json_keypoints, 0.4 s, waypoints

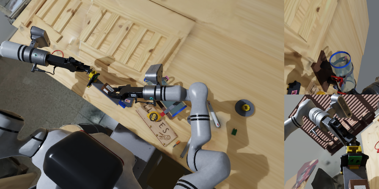R 243 121 200, -44 87 -22, 69 17 -71, 30. L 261 252 246, 36 -83 -42, 27 -34 90, 14. Camera 228 -95 763, 11 19 -97, 54 -84 -10
{"right": {"points": [296.4, 16.5, 226.7, 226.0, 116.3, 217.4, 260.1, 124.7, 182.2]}, "left": {"points": [217.6, 351.5, 296.5, 266.1, 246.1, 261.4, 256.7, 257.7, 230.3]}}

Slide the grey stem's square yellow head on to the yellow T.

{"right": {"points": [296.3, 16.6, 226.8, 236.0, 118.9, 206.8, 249.8, 122.3, 192.7]}, "left": {"points": [212.8, 351.4, 291.8, 259.3, 248.7, 249.5, 253.9, 255.6, 231.5]}}
